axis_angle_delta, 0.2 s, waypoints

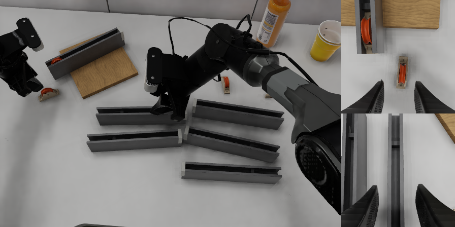R 368 41 89, -8 57 -82, 99 12 -1, 37. L 403 324 73, 19 -22 -96, -79 -61 -2, 31. Camera 25 -23 687, 47 5 -88, 10 -100 0

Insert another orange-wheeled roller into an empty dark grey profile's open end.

right position: -0.1 0.0 -0.2; rotation: -0.80 0.51 0.31 0.2; gripper: 3.8
left position: -0.5 0.3 -0.8; rotation: 0.14 0.50 -0.85 7.0; gripper: 3.0
